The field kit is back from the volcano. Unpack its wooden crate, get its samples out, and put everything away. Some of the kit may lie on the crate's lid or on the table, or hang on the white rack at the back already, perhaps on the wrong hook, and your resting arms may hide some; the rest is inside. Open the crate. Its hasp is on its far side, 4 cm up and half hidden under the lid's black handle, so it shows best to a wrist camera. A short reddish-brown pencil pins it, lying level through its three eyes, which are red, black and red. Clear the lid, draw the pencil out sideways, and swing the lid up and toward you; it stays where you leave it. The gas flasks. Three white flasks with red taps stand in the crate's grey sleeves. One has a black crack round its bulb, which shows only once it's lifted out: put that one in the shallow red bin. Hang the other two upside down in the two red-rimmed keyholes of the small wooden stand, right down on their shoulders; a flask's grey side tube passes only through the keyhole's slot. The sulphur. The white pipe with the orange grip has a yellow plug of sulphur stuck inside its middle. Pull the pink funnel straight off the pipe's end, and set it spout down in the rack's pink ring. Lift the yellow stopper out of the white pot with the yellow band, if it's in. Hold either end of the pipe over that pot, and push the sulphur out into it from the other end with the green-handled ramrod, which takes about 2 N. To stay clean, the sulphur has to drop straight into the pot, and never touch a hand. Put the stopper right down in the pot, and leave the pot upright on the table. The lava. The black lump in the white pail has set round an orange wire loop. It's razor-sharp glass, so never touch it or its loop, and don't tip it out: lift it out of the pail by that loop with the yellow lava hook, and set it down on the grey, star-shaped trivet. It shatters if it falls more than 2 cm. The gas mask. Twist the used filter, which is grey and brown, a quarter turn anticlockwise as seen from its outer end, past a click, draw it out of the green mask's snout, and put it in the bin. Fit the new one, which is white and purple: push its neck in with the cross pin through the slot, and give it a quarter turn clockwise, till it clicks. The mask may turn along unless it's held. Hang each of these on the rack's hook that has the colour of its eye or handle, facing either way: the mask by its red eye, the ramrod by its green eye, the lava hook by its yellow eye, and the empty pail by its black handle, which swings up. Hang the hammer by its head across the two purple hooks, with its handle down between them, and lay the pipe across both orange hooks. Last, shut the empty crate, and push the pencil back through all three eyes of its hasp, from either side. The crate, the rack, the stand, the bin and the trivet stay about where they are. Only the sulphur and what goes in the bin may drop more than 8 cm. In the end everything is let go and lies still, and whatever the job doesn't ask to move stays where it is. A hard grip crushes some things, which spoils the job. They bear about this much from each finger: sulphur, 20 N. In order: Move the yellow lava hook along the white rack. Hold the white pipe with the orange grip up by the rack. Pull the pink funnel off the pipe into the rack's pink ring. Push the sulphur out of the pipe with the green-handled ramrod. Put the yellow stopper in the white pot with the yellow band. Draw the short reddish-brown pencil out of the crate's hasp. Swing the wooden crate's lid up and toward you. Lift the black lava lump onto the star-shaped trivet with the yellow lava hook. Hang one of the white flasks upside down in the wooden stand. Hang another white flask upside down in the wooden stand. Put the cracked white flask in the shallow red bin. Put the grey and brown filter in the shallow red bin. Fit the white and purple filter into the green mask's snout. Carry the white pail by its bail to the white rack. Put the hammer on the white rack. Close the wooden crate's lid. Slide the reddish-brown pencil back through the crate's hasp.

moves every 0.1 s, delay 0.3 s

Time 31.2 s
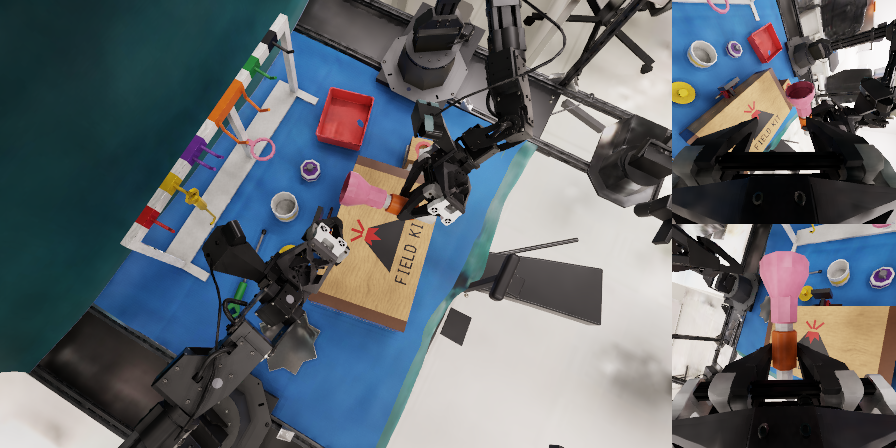C575 R529659300433566465508554584031 L499647290534559573554424537068

R501505499 L507497520500496494500
R501505498 L500491510501497496500
R501504499 L496487504502498498500
R501502500 L496487502503499498500
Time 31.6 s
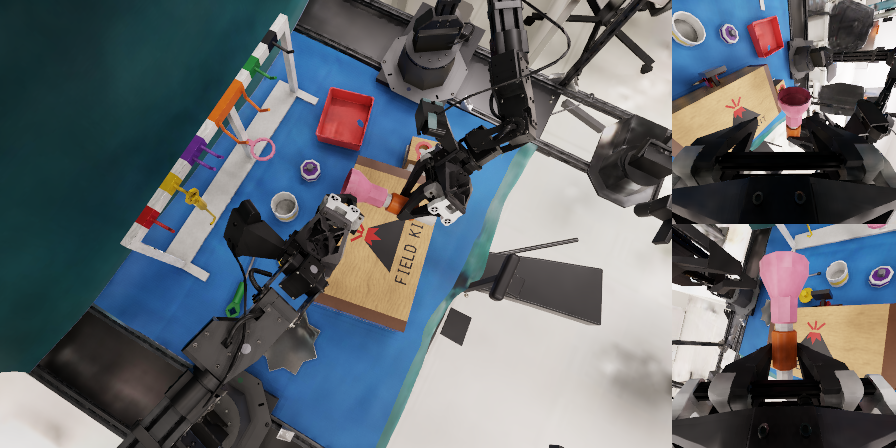C575 R529659300432565466510555583031 L505648297533561572540422548068

L495488502
L495489501
L495489501
L497491500
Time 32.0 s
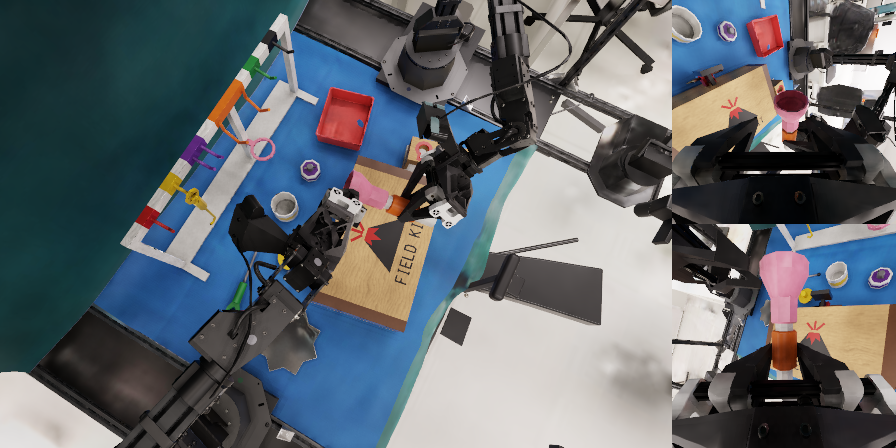C575 R529660300431564466509554584031 L506649299533561572537421549068

L498494500
L499497500
hold
hold
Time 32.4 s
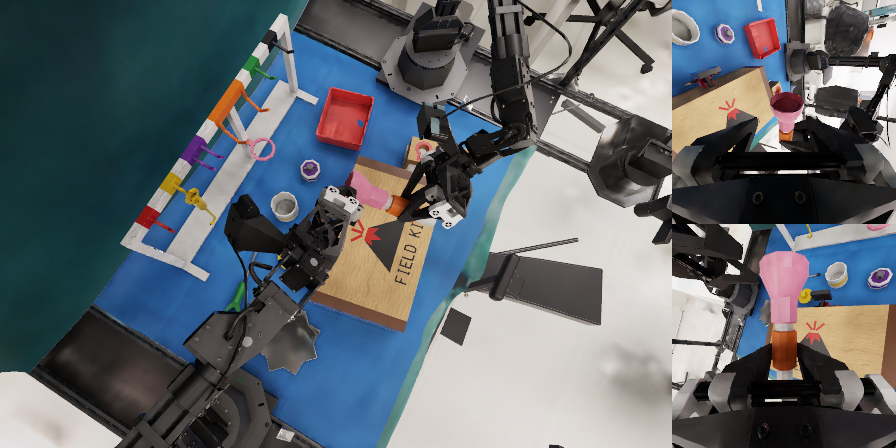C575 R529660300431564467509553584031 L505647299533559573536420548068

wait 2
L504505508
L508510514
L509514517
L507512511
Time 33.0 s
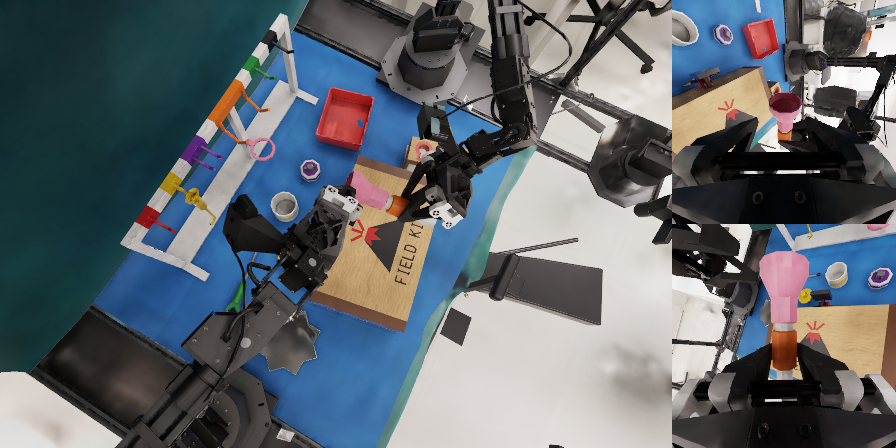C575 R529660300431564467509553584031 L505646300534559574536420548068

L505510510500501501500
L506510509
L506510509
L505510509
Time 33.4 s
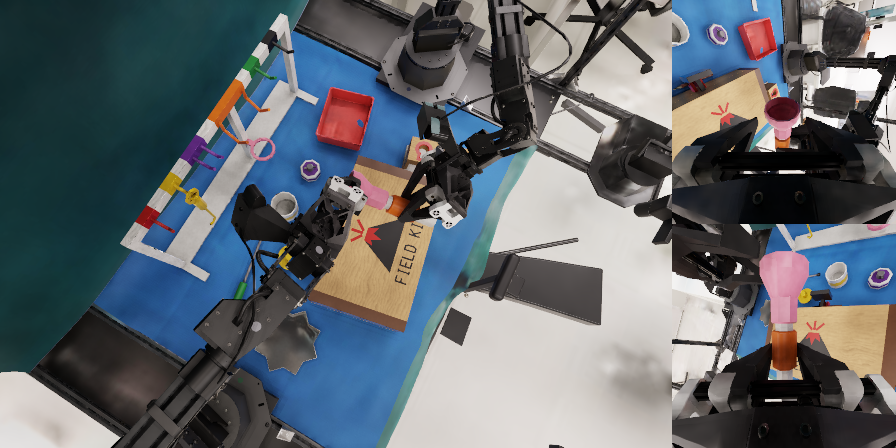C575 R529660300431564467509553584031 L507648304534558574536419547068

L504509508
L504509507
L504508507
L504507506
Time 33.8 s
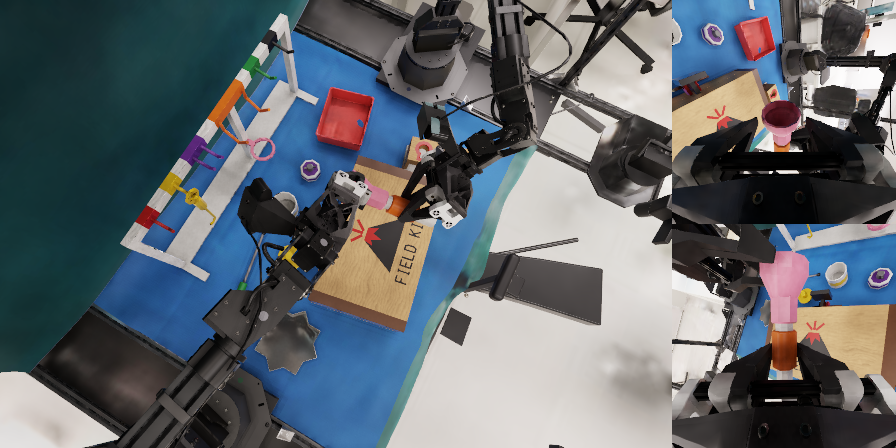C575 R529660300431564467509553584031 L509650307534558574537419546068

L502505504
L501505501
L501504501
L501504501
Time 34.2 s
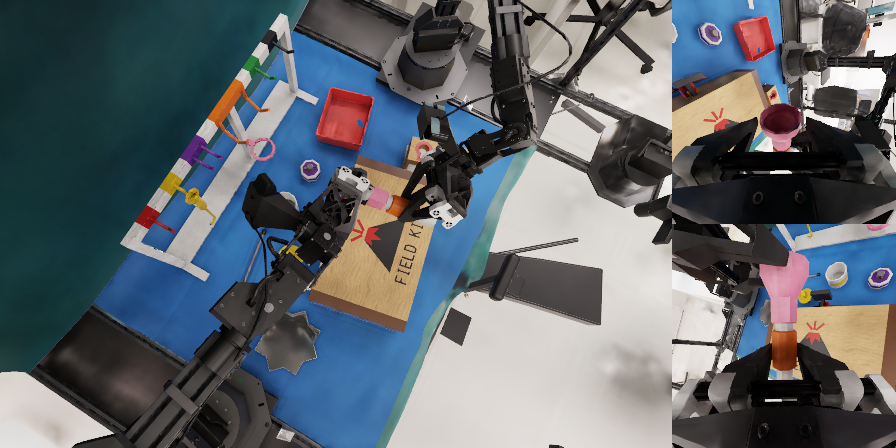C575 R529660300431564467509553584031 L510652309534558574537419546068

L501503501
L500502500
hold
hold
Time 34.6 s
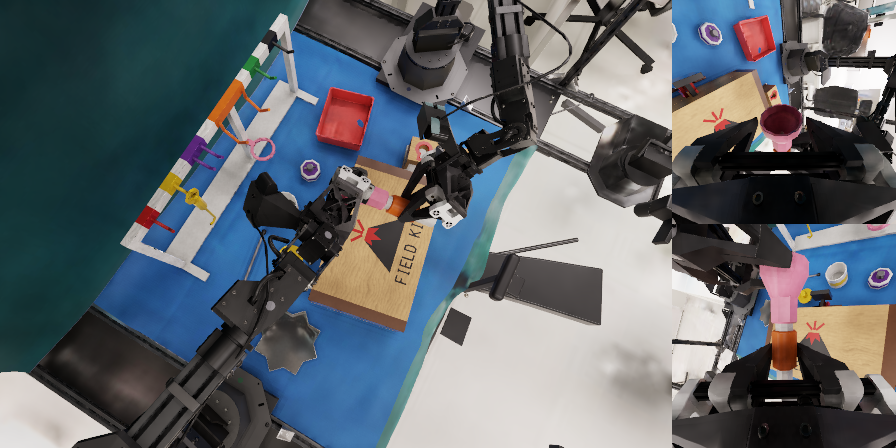C575 R529660300431564467509553584031 L510652309534558574537419546068

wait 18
L500501500500500500476
L500500499501500499476
L500500500501500500487
L499500500500500500490
L499500499500500499490
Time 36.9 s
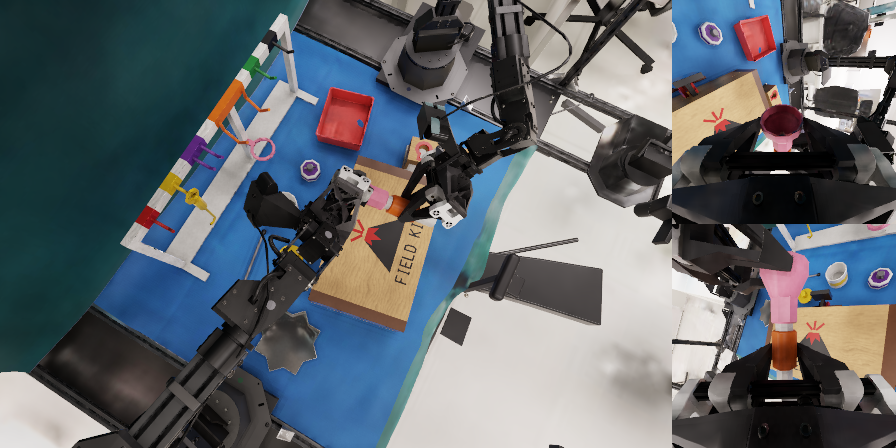C575 R529660300431564467509554584031 L510653309534558574537419547057

L500500499500500500490
L498500500
L497499500
L497499500
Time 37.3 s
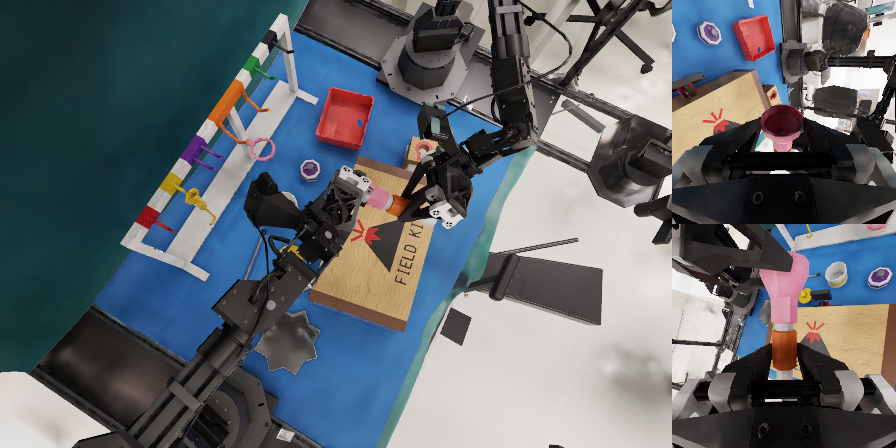C575 R529660300431564467509554584031 L510653310535558574536419546056

L497499500
L497499500
L497499500
L497500500
L498500500
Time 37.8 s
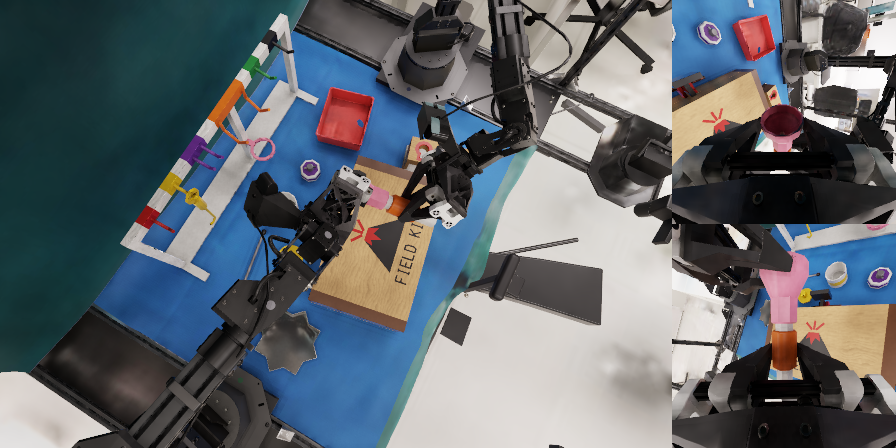C575 R529660300431564467509554584031 L510653310535558574536419546056

L492498503
L485497505
L482496506
R504501500 L482495506
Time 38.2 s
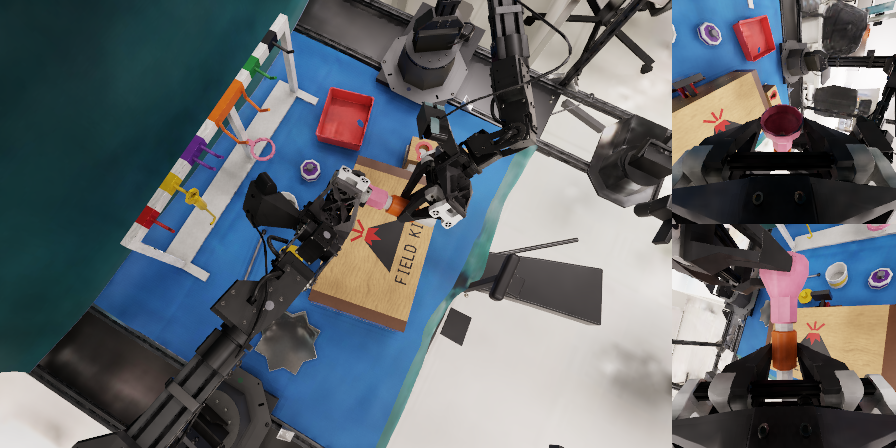C575 R529660300431564467509554584031 L510652309535558574537419546056

R505501499 L486496505
R503501499 L494498502
L495498502
R498501500 L497495501
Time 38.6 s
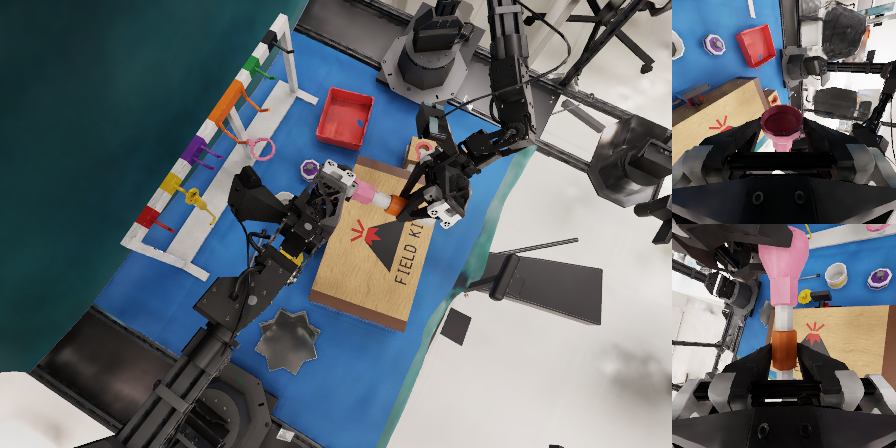C575 R529660300431564467509554584031 L504651311534558574537419546056

R497500501 L495494502
R497500500 L495494502
R497500500 L496494502
R498500500 L499496501
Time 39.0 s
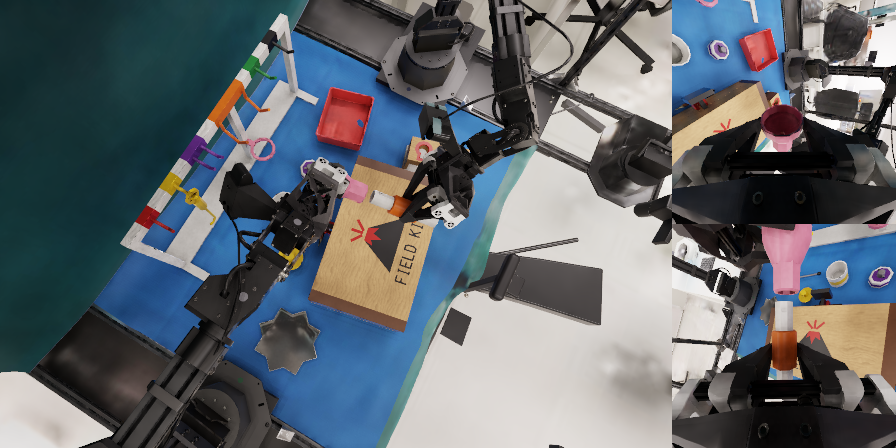C575 R530660300431564466509554584031 L502652312534559574538420547056

L501496500
R498500501 L503497499
R498500501 L503497499
L503496500
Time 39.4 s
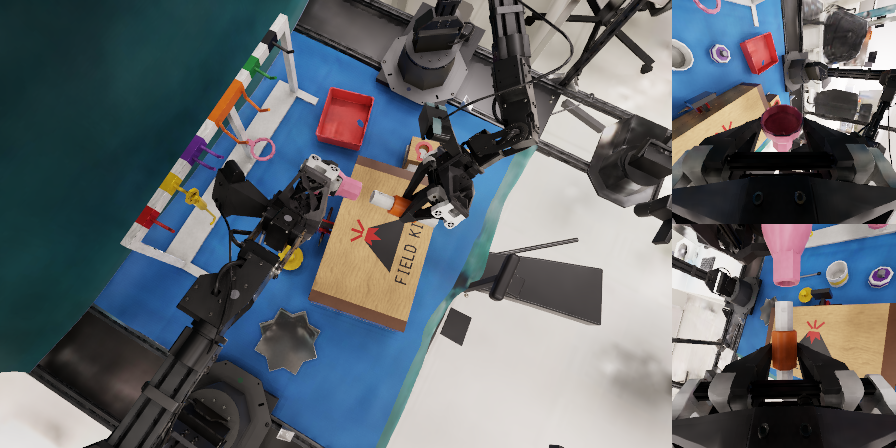C575 R530660300431564466509554584031 L499651313534559574537420547056

L503496500
L503497500
L503497500
L503497500
L502497500
L502497500
L501498500
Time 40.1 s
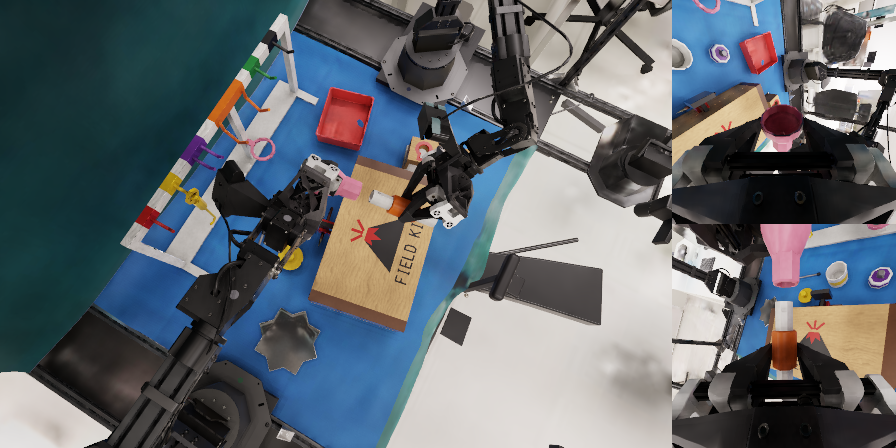C575 R529660300431564466509554584031 L499650313534558574537419546056

L501498500
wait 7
L497507508497499507490
L493516517495499515490
L489525523493497521490
L485528525492496523490
L481527525492494523490
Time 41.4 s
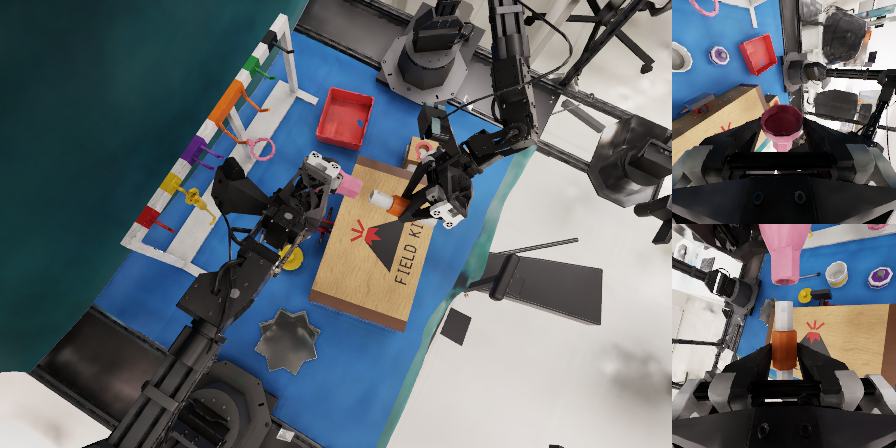C575 R529660300431564466509554584031 L499650314531560574540421547056

L479527525493494522490
L476526525494493522490
L474525525494492522490
L472523524495490522490
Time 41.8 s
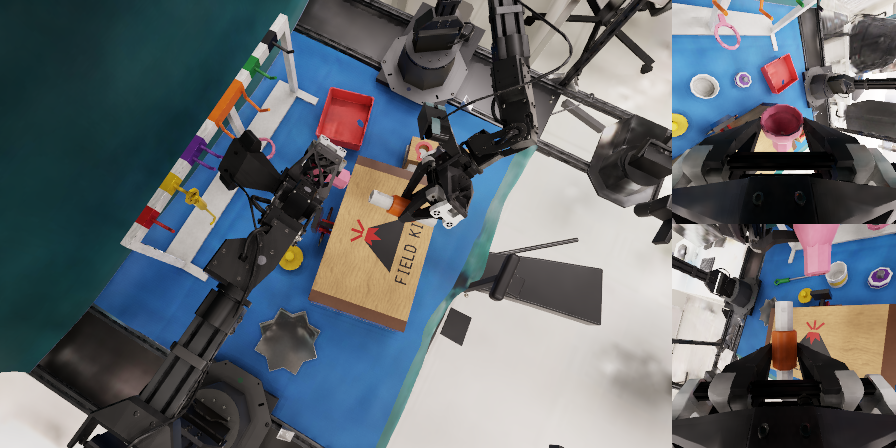C575 R529660300431564466509554584031 L494658322511572569556438555056

L469522523496489522490
L468521522496489522490
L468521521497489522490
L466519521498488523490
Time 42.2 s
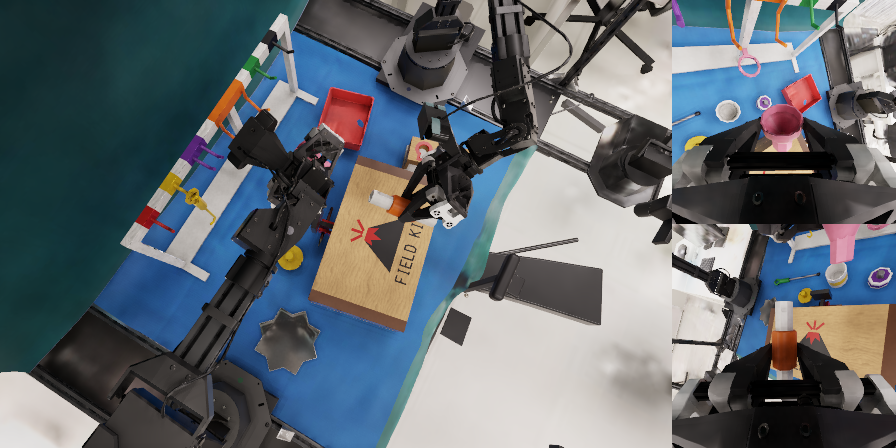C575 R529660300431564466509554584031 L487665330487576564565458563056

L466517520499488522490
L466516519500488522490
L467514518501487522490
L468514517502488523490
